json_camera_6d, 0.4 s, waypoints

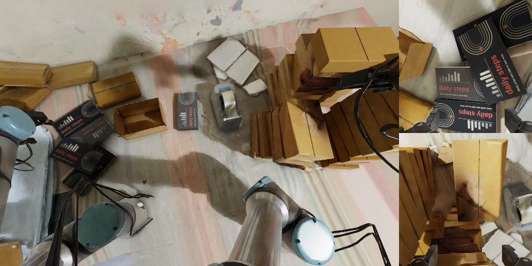R 394 -114 426, 3 -7 100, -100 -7 3, 87. L -559 -4 608, 10 8 99, -73 69 2, 87. Camera 761, -3 -37 -93
{"right": {"position": [0.394, -0.114, 0.426], "rotation": [-0.068, 0.995, 0.076, -0.997, -0.071, 0.027], "gripper": 0.087}, "left": {"position": [-0.559, -0.004, 0.608], "rotation": [0.681, 0.722, -0.122, -0.726, 0.688, 0.018], "gripper": 0.087}}

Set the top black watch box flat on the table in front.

{"right": {"position": [0.394, -0.114, 0.426], "rotation": [-0.068, 0.995, 0.076, -0.997, -0.071, 0.027], "gripper": 0.087}, "left": {"position": [-0.597, 0.071, 0.633], "rotation": [0.828, 0.541, -0.144, -0.543, 0.839, 0.033], "gripper": 0.087}}
